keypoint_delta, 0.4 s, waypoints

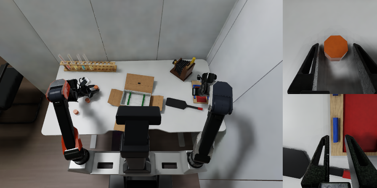R 364 916 503, 3 90 42, 100 0 -7, 19. L -340 972 580, 61 52 60, 70 -1 -71, 45. Camera 986, -1 88 48, 100 1 0

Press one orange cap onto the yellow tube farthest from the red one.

R500500500495500501504500500 L501501501468502531529501468
